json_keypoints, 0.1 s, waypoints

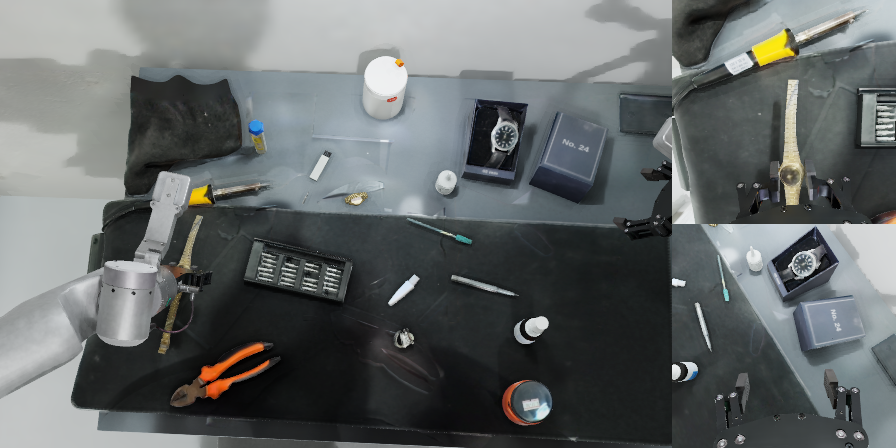R 460 -391 202, 29 50 -82, 86 -50 0, 71. L 369 220 65, 34 -4 -94, -12 -99 0, 24. Camera 142 -10 1208, 26 1 -97, 4 -100 0
{"right": {"points": [424.8, -450.2, 300.3, 420.7, -367.8, 202.1, 499.0, -413.3, 202.4]}, "left": {"points": [328.4, 224.7, 177.4, 366.3, 198.4, 64.4, 371.7, 241.9, 64.7]}}

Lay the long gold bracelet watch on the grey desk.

{"right": {"points": [424.2, -450.6, 299.8, 421.0, -367.6, 202.0, 499.0, -413.6, 202.4]}, "left": {"points": [347.4, 195.4, 185.2, 387.0, 174.6, 72.6, 390.6, 207.2, 72.7]}}
